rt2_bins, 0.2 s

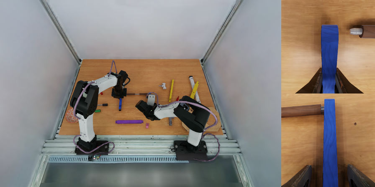R 294 -61 14, 70 -5 -71, -7 -100 0, 45. L 339 152 33, -1 0 -100, 0 -100 0, 14. Camera -107 4 858, 51 0 -86, 0 -100 0

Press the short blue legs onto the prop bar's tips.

0 128 127 128 128 126 128 255 128 128 128 128 128 128 255
